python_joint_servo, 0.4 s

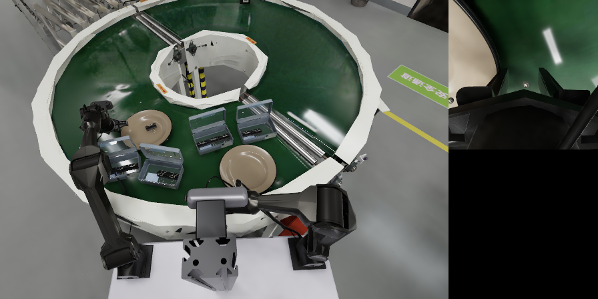R joints 75 96 -64 -27 43 -87, 176 48 89, 39 27 -88, 1 -96 -29, 37. L joints 16 135 -119 1 56 6, 543 467 29, 36 14 -92, -18 98 7, 38. Camera -128 -18 877, 54 -2 -84, -6 -100 -2
right.servo_j([1.313, 1.684, -1.113, -0.468, 0.754, -1.510])
right.gripper.move(0.037)
left.servo_j([0.278, 2.364, -2.078, 0.022, 0.972, 0.109])
left.gripper.move(0.038)

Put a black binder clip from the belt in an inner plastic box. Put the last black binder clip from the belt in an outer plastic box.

right.servo_j([1.392, 1.731, -1.123, -0.613, 0.831, -1.618])
right.gripper.move(0.038)
left.servo_j([0.260, 2.356, -2.061, -0.017, 0.968, 0.110])
